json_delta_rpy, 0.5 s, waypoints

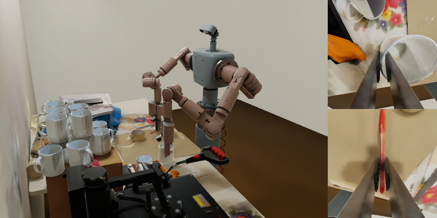R 359 -46 46, 0 0 -100, 45 -89 0, 8. L 453 379 106, 0 0 -100, -21 -98 0, 9. Camera 940 1681 858, -32 -88 -34, -94 34 0

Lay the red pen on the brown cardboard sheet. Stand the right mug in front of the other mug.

{"right": {"position": {"x": 0.9, "y": 9.8, "z": -23.1}, "rotation": {"roll": -0.2, "pitch": -0.1, "yaw": 0.5}}, "left": {"position": {"x": 4.0, "y": 32.6, "z": -35.1}, "rotation": {"roll": 0.0, "pitch": 0.3, "yaw": 0.0}}}
